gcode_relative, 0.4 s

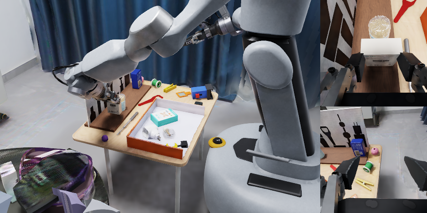R 387 -310 211, 88 14 -46, 11 -99 -10, 73. L 548 90 82, 2 -71 -71, -100 -3 -1, 48. Camera -54 1102 756, 32 -80 -51, -93 -36 -1

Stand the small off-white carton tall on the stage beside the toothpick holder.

T1 G91 G1 X0.0 Y0.0 Z0.0 A0.0 B0.0 C0.0 S73.6
T2 G91 G1 X-0.5 Y0.5 Z-11.6 A0.5 B0.1 C-0.4 S41.2
